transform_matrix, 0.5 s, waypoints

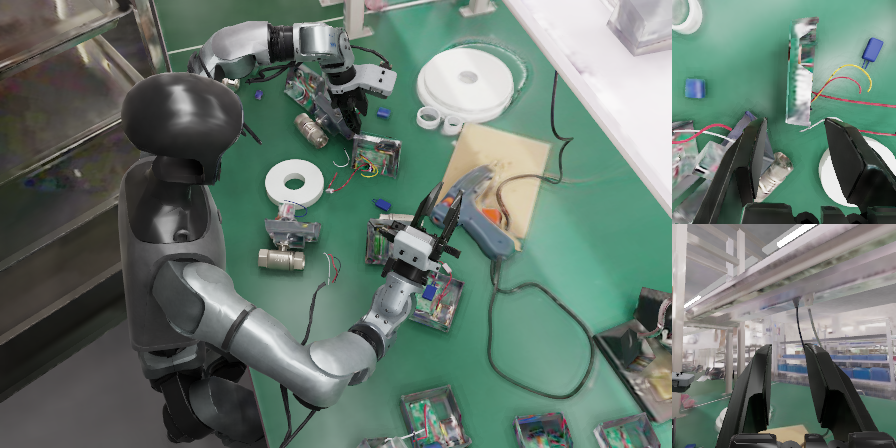R 375 -81 264, 60 54 59, 69 -73 -4, 23. L 346 235 108, 27 -17 -95, -53 -85 0, 43. Camera 74 -572 972, 15 56 -82, 96 -27 0
right matrix: -0.407 0.687 0.602 0.375 -0.428 -0.725 0.539 -0.081 0.807 -0.039 0.589 0.264; gripper: 0.023
left matrix: 0.804 -0.529 0.271 0.346 -0.501 -0.849 -0.170 0.235 0.320 0.001 -0.947 0.108; gripper: 0.043

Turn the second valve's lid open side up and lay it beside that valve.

right matrix: -0.406 0.687 0.603 0.375 -0.428 -0.726 0.538 -0.081 0.807 -0.040 0.589 0.264
left matrix: 0.797 -0.537 0.275 0.359 -0.508 -0.844 -0.174 0.221 0.325 -0.002 -0.946 0.067; gripper: 0.042
